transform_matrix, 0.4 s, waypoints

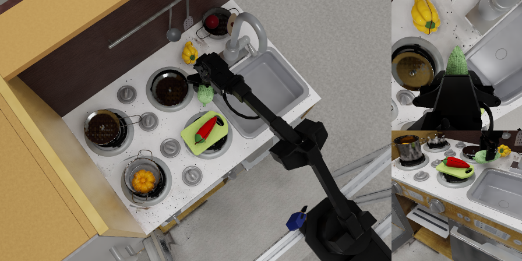R 475 24 55, 3 2 -100, -69 -72 -4, 42. Camera 198 284 1070, 19 -16 -97, -62 -79 1
matrix: 0.721 -0.692 0.032 0.475 -0.693 -0.721 0.018 0.024 0.011 -0.036 -0.999 0.055; gripper: 0.042

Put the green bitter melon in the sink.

matrix: 0.635 -0.769 0.070 0.398 -0.768 -0.639 -0.051 -0.046 0.084 -0.021 -0.996 0.045; gripper: 0.000
